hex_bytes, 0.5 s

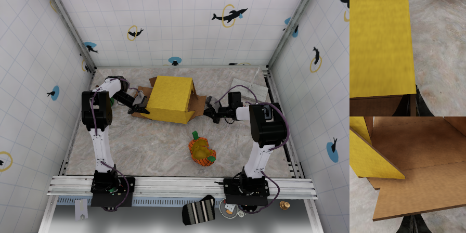R 128 892 537, -83 48 29, 36 7 93, 0. L -172 867 531, 77 59 -24, -27 -4 -96, 3. Camera 946, -3 87 50, 100 3 0

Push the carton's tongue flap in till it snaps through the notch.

8C47CD89880E7EC80DFFF7FF7FC80D7FB7F381CFFF
